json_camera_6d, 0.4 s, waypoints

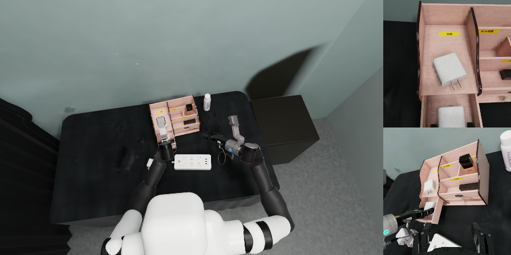R 87 38 1120, -65 -30 70, 75 -10 65, 68. L -148 78 1259, -12 -14 98, 97 -22 9, 53. Camera 1240, -2 -45 -89
{"right": {"position": [0.087, 0.038, 1.120], "rotation": [0.124, -0.949, -0.289, 0.749, -0.101, 0.654], "gripper": 0.068}, "left": {"position": [-0.148, 0.078, 1.259], "rotation": [-0.201, -0.966, -0.162, 0.973, -0.216, 0.085], "gripper": 0.053}}

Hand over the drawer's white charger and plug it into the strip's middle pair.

{"right": {"position": [0.087, 0.038, 1.120], "rotation": [0.124, -0.950, -0.288, 0.749, -0.101, 0.654], "gripper": 0.067}, "left": {"position": [-0.149, 0.078, 1.263], "rotation": [-0.200, -0.967, -0.158, 0.973, -0.215, 0.085], "gripper": 0.002}}
